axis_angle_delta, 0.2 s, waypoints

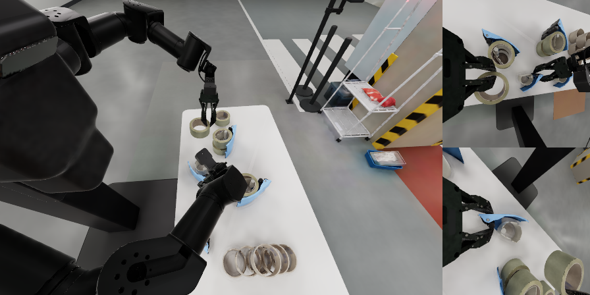R 356 29 26, -35 40 -85, 75 66 0, 41. L 385 264 153, -8 -38 -92, -100 2 8, 12. Camera 403 -301 717, 5 60 -80, 100 -7 0

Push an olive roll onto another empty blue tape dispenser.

right position: 0.0 0.1 0.0; rotation: 0.23 -0.87 0.44 0.6; gripper: 0.0
left position: 1.0 -11.3 1.5; rotation: 0.00 0.14 0.99 18.3; gripper: 0.0
